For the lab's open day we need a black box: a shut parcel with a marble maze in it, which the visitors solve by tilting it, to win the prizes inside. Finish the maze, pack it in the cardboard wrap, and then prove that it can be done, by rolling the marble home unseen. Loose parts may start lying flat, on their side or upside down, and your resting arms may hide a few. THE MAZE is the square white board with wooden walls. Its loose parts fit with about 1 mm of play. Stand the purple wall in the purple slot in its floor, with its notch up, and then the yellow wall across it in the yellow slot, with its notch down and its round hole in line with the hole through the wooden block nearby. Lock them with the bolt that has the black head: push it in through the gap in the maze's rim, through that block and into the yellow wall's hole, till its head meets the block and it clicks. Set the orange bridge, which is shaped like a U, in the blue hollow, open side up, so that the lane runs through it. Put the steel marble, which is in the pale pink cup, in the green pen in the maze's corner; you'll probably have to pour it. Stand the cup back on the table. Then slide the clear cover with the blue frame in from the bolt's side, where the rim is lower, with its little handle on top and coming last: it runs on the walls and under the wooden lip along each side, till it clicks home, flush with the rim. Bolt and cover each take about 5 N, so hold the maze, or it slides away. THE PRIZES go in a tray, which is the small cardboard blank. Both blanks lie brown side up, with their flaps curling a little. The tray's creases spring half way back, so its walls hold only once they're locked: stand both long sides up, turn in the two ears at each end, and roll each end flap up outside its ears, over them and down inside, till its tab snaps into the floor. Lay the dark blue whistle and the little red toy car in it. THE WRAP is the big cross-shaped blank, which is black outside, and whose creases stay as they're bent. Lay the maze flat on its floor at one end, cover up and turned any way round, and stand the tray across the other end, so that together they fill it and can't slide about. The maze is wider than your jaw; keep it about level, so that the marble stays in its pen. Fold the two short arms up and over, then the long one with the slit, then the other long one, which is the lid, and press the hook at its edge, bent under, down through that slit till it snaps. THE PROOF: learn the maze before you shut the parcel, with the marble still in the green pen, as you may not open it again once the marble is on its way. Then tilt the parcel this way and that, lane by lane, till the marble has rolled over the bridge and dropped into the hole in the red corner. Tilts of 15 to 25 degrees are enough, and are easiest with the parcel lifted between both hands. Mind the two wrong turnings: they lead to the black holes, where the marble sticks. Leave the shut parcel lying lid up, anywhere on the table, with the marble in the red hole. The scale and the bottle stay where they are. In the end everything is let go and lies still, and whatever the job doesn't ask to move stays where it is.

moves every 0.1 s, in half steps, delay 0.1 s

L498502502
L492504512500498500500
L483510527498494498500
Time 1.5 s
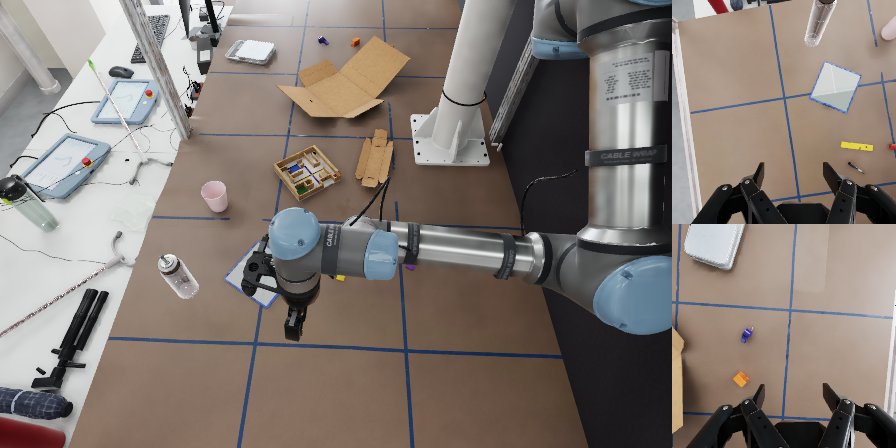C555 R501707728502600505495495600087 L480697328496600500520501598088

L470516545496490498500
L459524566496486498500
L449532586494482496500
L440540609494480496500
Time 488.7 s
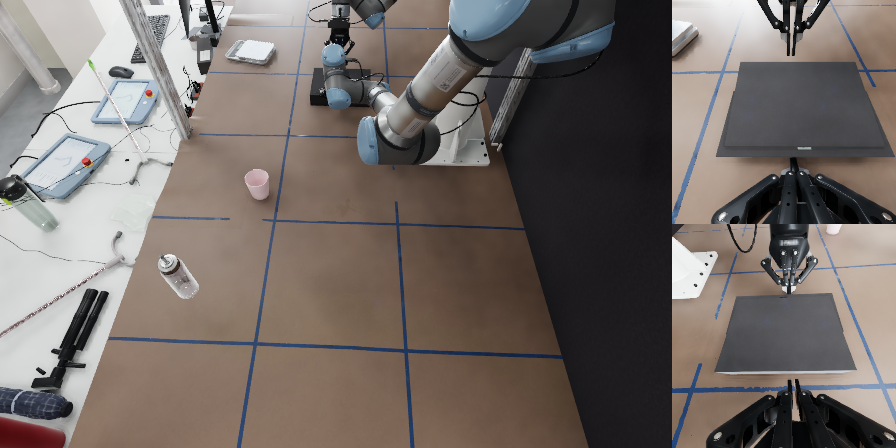C555 R501743626497591458400500506015 L498750573503591542600500494000

R500536490500500500540
R500534490500500500540
R502530490500500500540
R502528492500500500540
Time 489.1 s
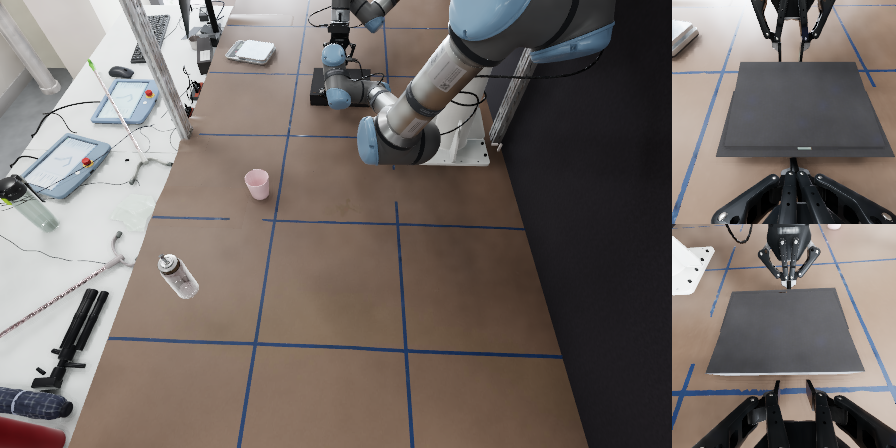C555 R501747625497591458400500506049 L498750573503591542600500494000

R502524492500500500533
R500522492500500500517
R500518494500500500508
R500516492500500500506
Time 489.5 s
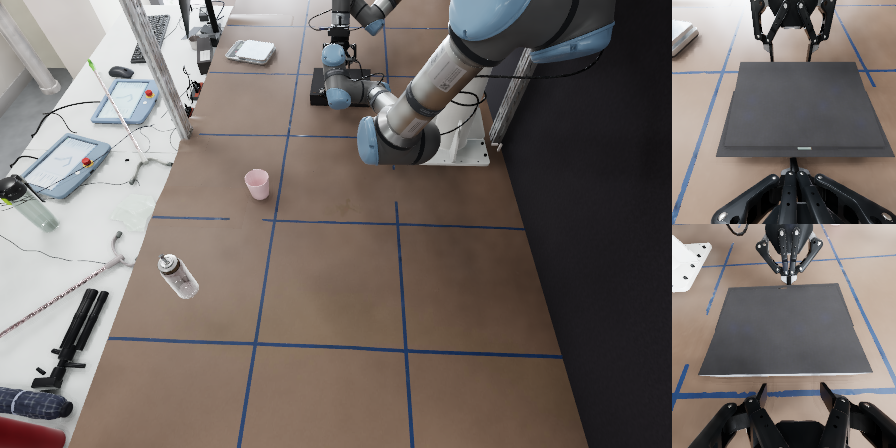C555 R501750625497591458400500506083 L498750573503591542600500494000

R500514492
R502512490
R502510492
R502510490
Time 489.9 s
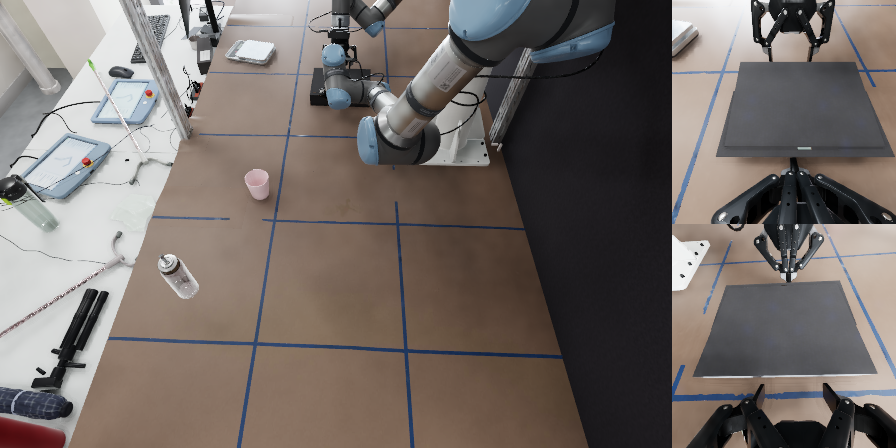C555 R501751624497591458400500506087 L498750573503591542600500494000

R500508490
R500508490
R500508490
R500508492
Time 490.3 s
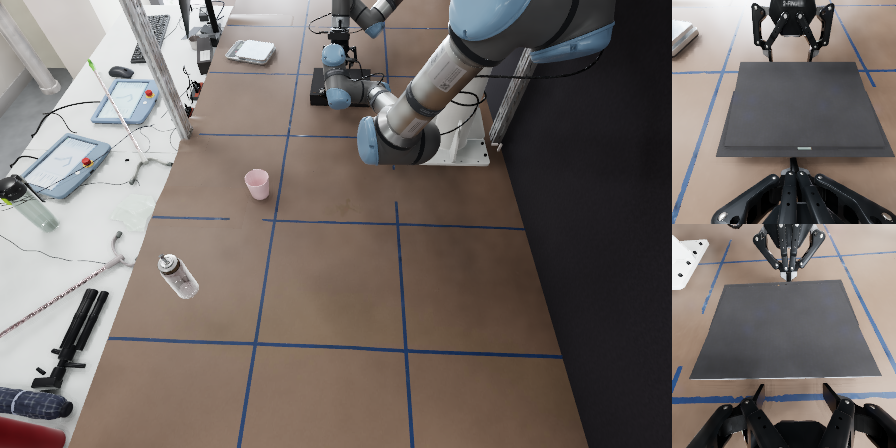C555 R501752623497591458400500506087 L498750573503591542600500494000

R500506492 L500500502
R502504490 L500500504
R502502490 L500500504
R502502490 L500500504
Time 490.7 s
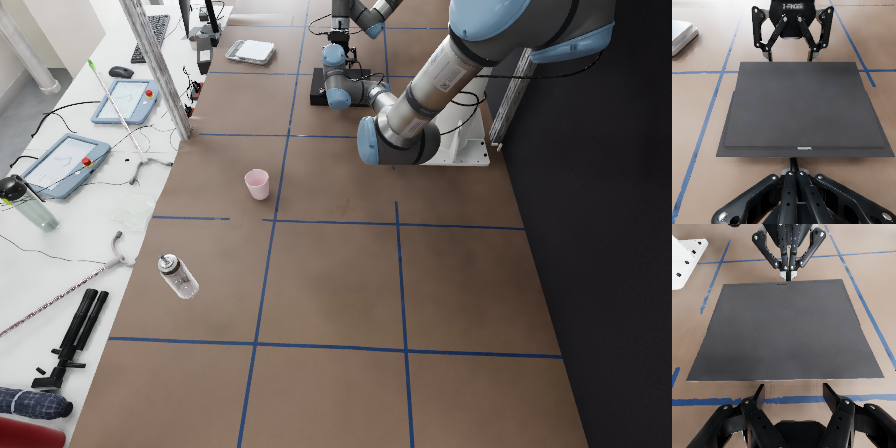C555 R501753623497591458400500506087 L498750572503591542600500494000

R502500490 L500498506
R500500490 L500496506
R500500492 L500498506
R500500494 L500498506
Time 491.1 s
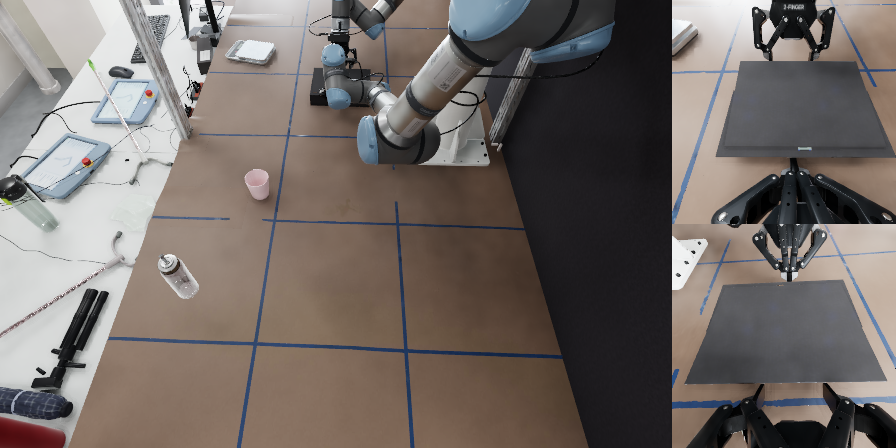C555 R501753622497591458400500506087 L498750573503591542600500494000

R500498494 L500498506
R500498492 L500498506
R500498492 L502496506
R500498492 L502496506
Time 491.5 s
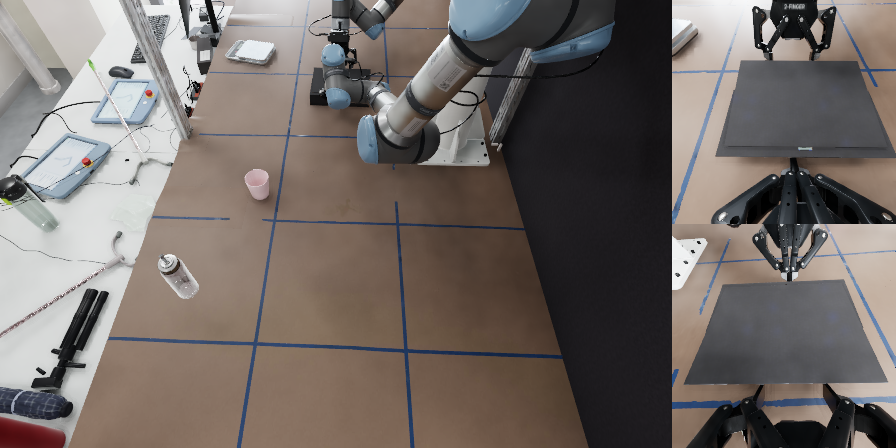C555 R501753622497591458400500507087 L497750573503591542600500494000

R500498490 L502496506
R500498490 L502496506
R500498490 L502496506
R500498488 L502496506
R500496488 L502496508
R500496488 L504496508
R500496488 L504494508
R500496488 L504494508
R500496488 L504494508
R500496488 L504494508
R500496488 L504494508
R500496488 L504494508
R500496488 L504494508
R500496488 L504494508
R500496488 L504494508
R500496488 L504494508
R500496488 L504494508
R500496488 L504494508
R500496488 L504494508
R500490488 L504488508
R500482488 L504480508
R500476488 L504474508
R500468488 L504468508
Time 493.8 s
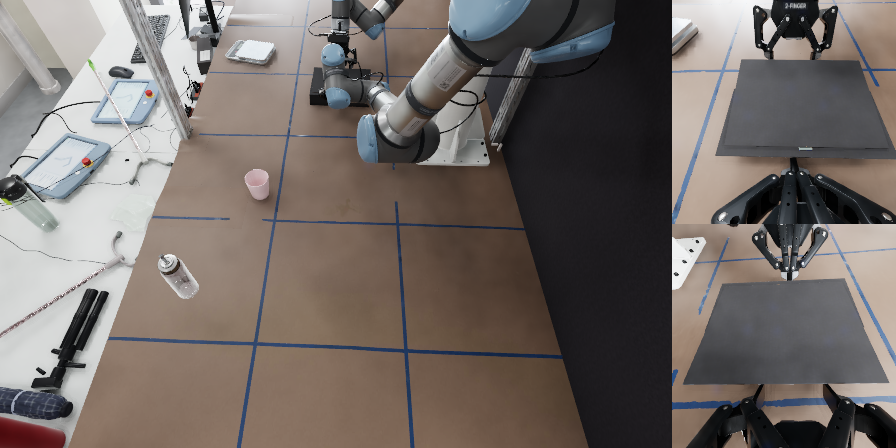C555 R501754622497591459400500507087 L497751573503591541600500494000

R500464488 L504462508
R500460488 L506460508
R500456488 L506454508
R500450488 L506450508
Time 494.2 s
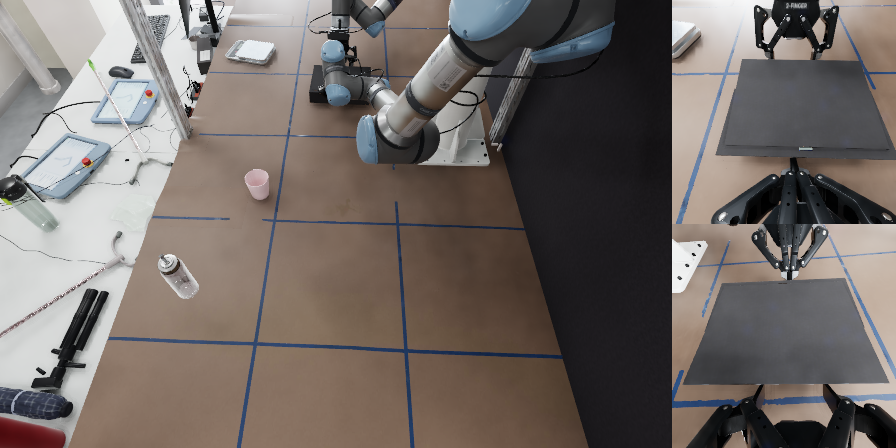C555 R501750622497591459400500507087 L497747573502591541600500495000

R500448488 L504446508
R500446488 L504444508
R499444486 L506444508
R499444486 L506444508
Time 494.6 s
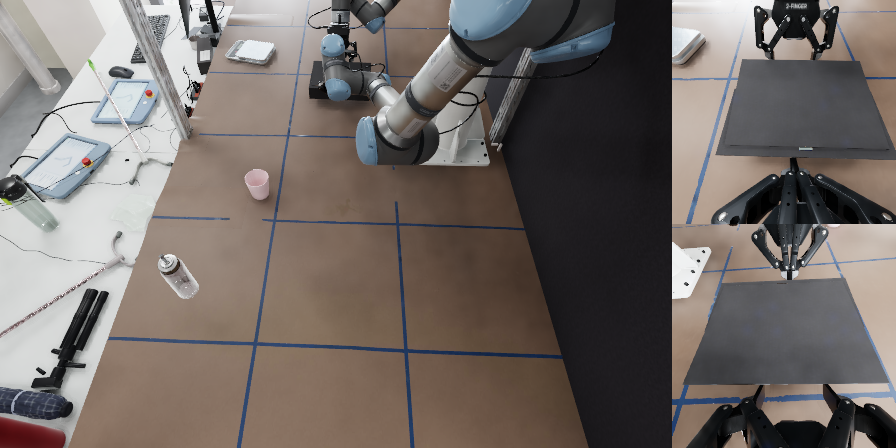C555 R501745622497591459400500507087 L497742573502591541600500495000

R501442486 L506442508
R501442486 L506442508
R501442486 L506442508
R499454486 L506454508
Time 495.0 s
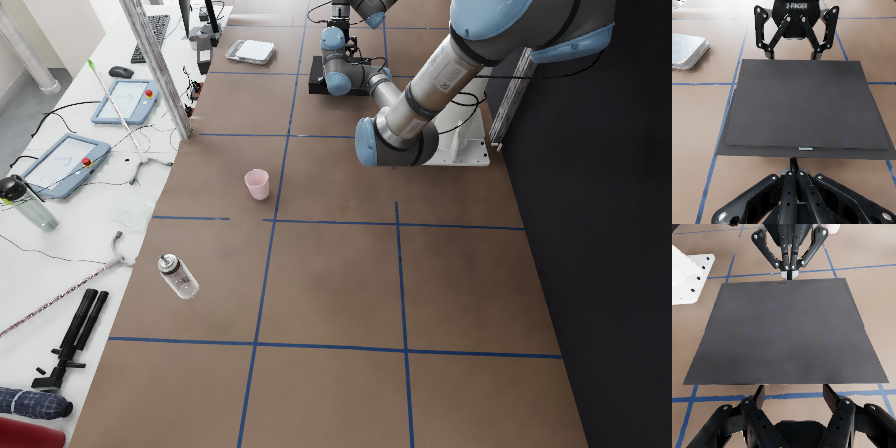C555 R501740622497591459400500507087 L497737573502591541600500495000

R499466486 L506466508
R499478486 L506476508
R499484486 L506484508
R502488488 L506488508
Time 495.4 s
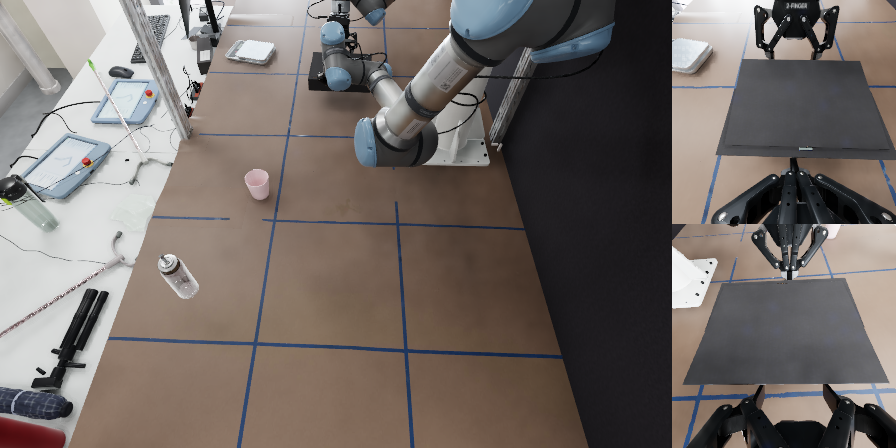C555 R501736622497591459400500507087 L497733573502591541600500495000

R502490488 L506490508
R502490488 L506490508
R502490488 L506490508
R500490488 L506490508
R500492488 L506490508
R500492488 L506490508
R500492488 L506490508
R500492488 L506490508
R500492488 L506490508
R499492486 L506490508
R500484488505496514500 L504492508509502514500
R498478488511496530500 L504496508515502529500
R498472488518496543500 L504500508522502543500
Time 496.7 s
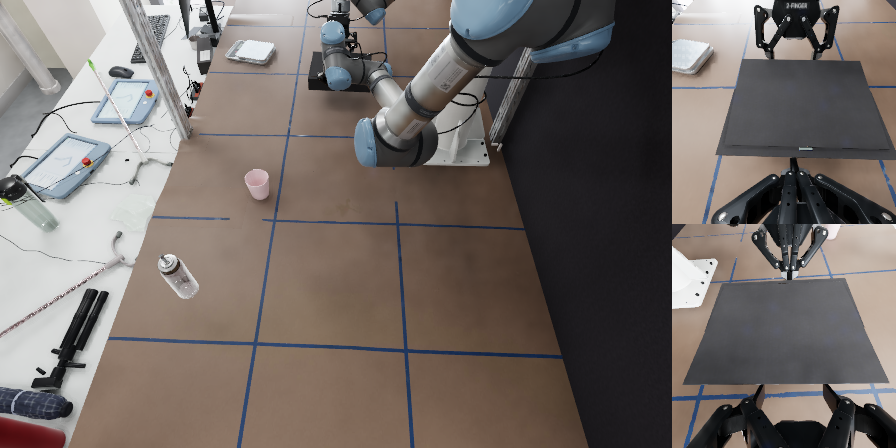C555 R501736622496591460400499507087 L497733573501591542600501495000

R500468488520496551500 L504502510526502551500
R500468488522496553500 L504500510528502553500
R502468488522496551500 L504498510528500551500
R502472488516498539500 L504494510522500539500
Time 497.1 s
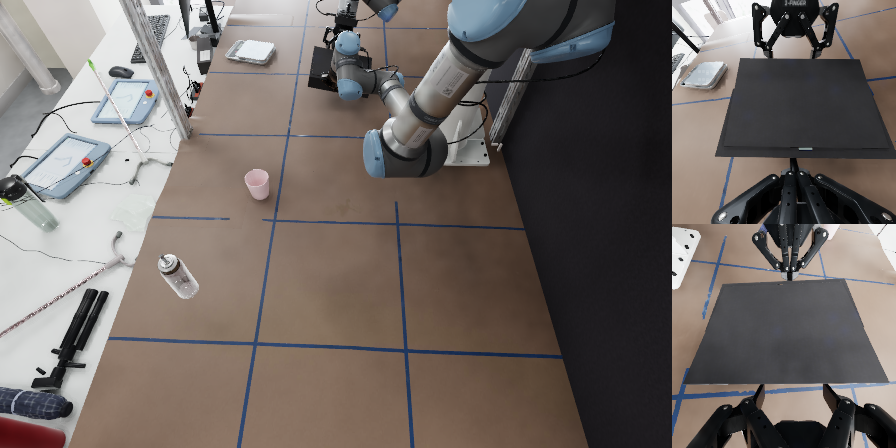C555 R500733622478592468402479506087 L496734573484586549598521495000

R504478488509498526500 L504492510517500525500
R504484488505498516500 L506490508511502516500
R504490488500498508500 L506488508506502508500
R504492488 L506488508504502504500
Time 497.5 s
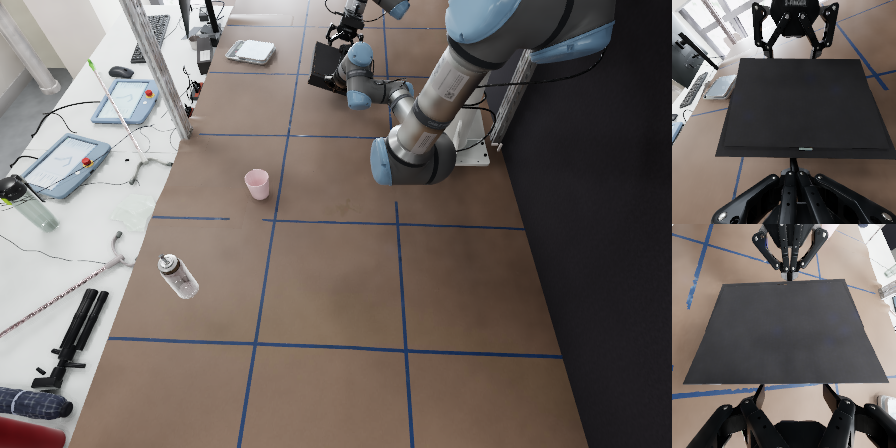C555 R500731622466590474406466504087 L496735573473580554594534497000

R502494488 L506488508
R502494488 L506488508
R502494488 L506490508
R504494488 L506490508
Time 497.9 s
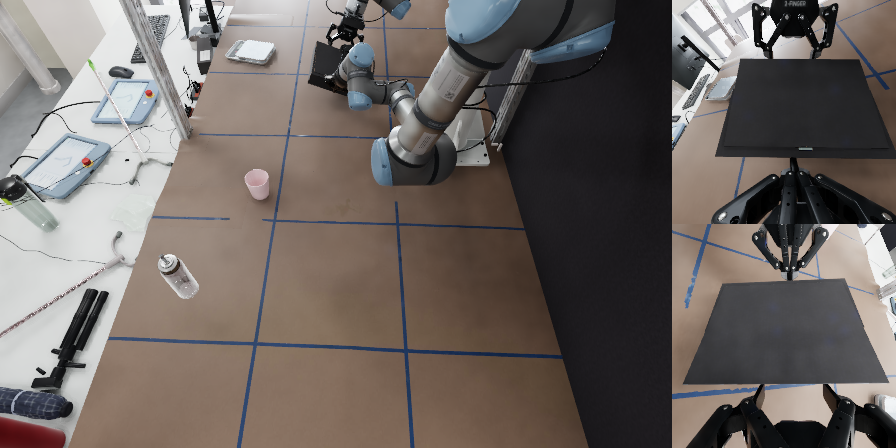C555 R500731622465590474406465504087 L496735573473579554594535497000

R504494488 L506490508
R503494486 L506490508
R503494486 L506490508
R501496486494496500500 L508486508500500500500
R501500486490496498500 L508484508496500500500
R499508486480494499500 L510476506486498499500
R500516488472494497500 L510468508478498499500
R498520488468492497500 L510462510474496497500
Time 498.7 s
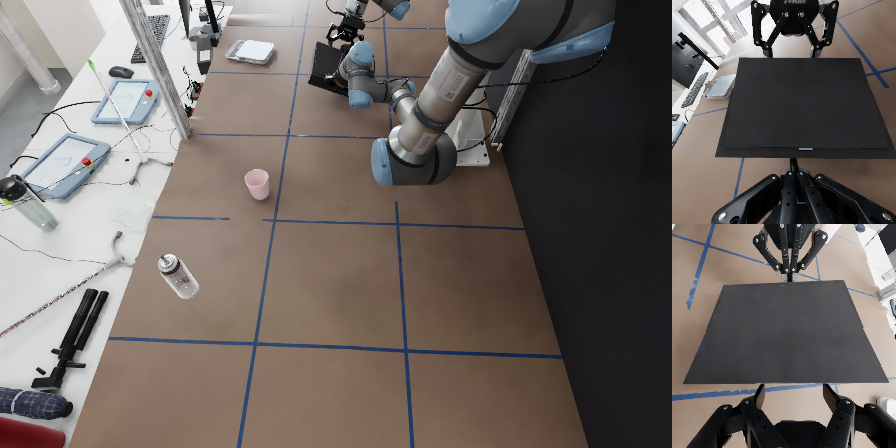C555 R500731622466590472406465504087 L496735573472580553594534497000

R498518488468492499500 L510462510474496497500
R498516488468492497500 L510462510476496497500
R497514486470494497500 L510464512476496495500
R499514486472494495500 L508464512478498495500
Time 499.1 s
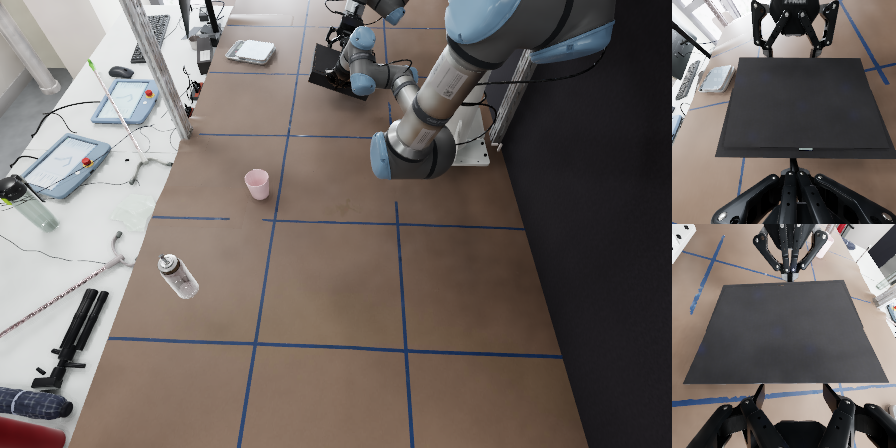C555 R500735622468586460406467506087 L497732573472587541594533494000

R499512484474494495500 L508468512480498495500
R499510484476494495500 L508468512482498495500
R499506484478494495500 L506472512486498495500
R499504484480494495500 L506474512486498495500
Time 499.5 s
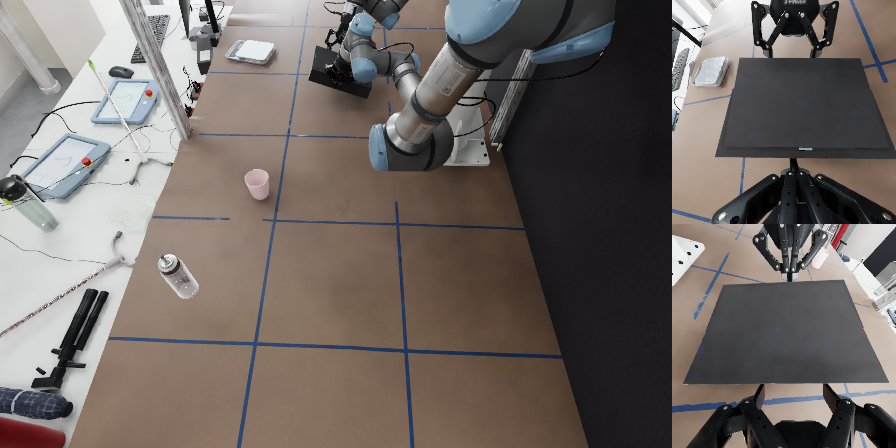C555 R500737622470582451405470508087 L497729573474591532595530493000

R499504484482494495500 L506476512488498492500
R499502484484496495500 L504478512488498492500
R499502484484496495500 L504482510490498492500
R499500484484496495500 L504482510490500492500
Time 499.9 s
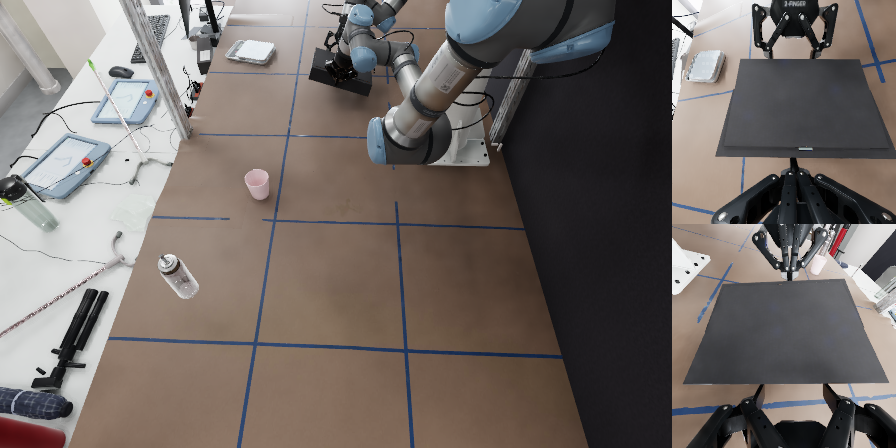C555 R500739621473579445404473509087 L498727573476594526596527492000

R501500484486496495500 L504484510492500494500
R501500484486496495500 L504484510492500494500
R501498484488496494500 L504486510492500494500
R499498484488496496500 L504486510494498494500
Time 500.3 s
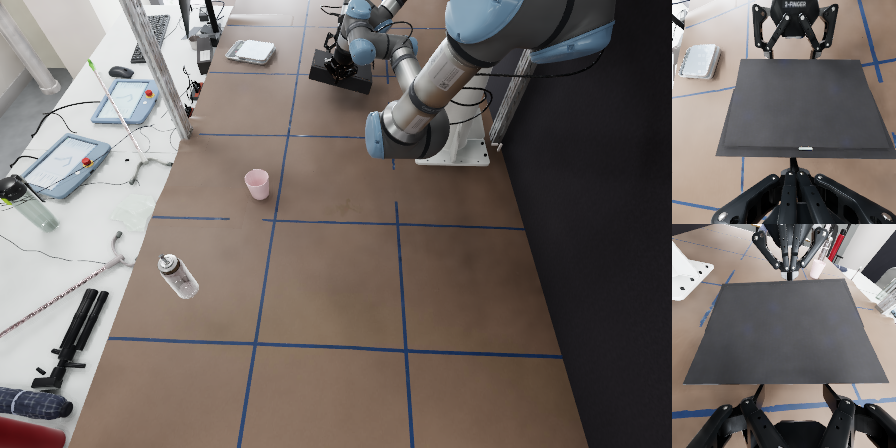C555 R500740621475577441403476509087 L498726574478595521597524492000

R499498484488494496500 L504486510494498494500
R499496484490496498500 L504488510496500494500
R499496484490496496500 L504488510496500494500
R499496484490496496500 L504488510494500494500
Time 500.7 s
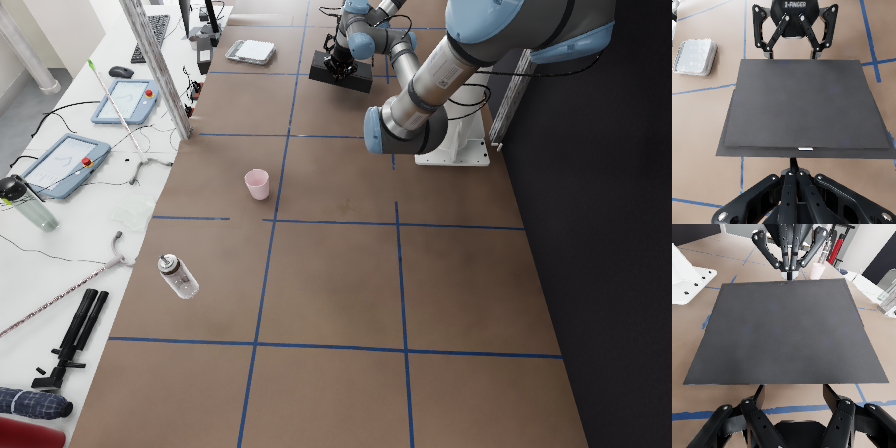C555 R500741621478576438403479510087 L498725574480596517597522492000

R499496484488496496500 L502488510494500494500
R499496484488496496500 L504488510494498494500
R499496484488496496500 L504488510494498494500
R499496484490496498500 L504490508
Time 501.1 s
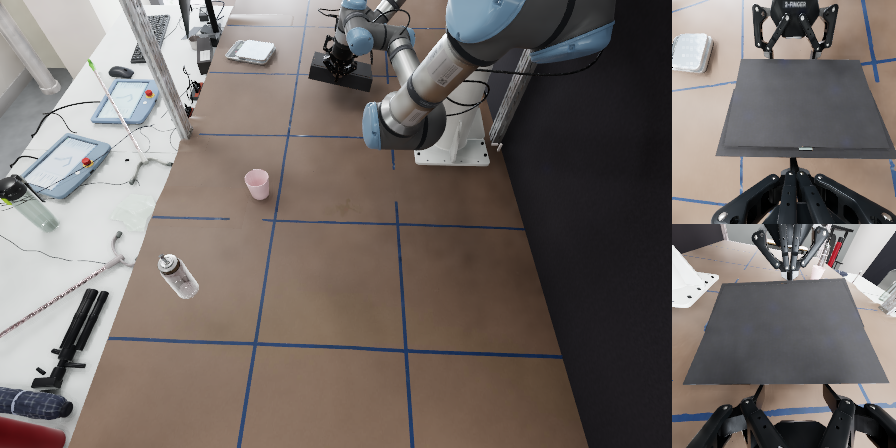C555 R500742620479574436402481510087 L498725574482597514598519491000

R499494486492496498500 L504492508
R499492486494496500500 L504492508
R499490486 L504494508
R500490488 L504494508
